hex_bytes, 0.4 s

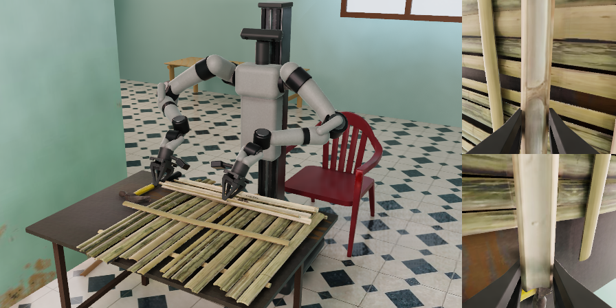R -277 754 1740, -24 86 -44, -43 -50 -75, 26. L -16 747 1596, -44 84 -32, 41 50 76, 23. Camera 831, 0 34 94, 100 0 0

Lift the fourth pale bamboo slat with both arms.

7F488D7BC5D080A7F8CAD8147797BAA2580787EFFF
